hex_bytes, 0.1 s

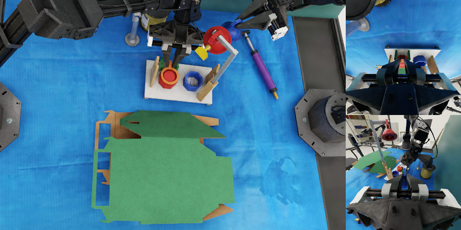R 338 725 501, -89 21 -41, -41 2 91, 6. L 173 831 421, -1 94 -35, 100 1 -1, 7. Camera 892, 20 93 30, 98 -21 0

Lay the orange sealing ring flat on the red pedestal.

800800800800800800FFF8018037F68008008009CF
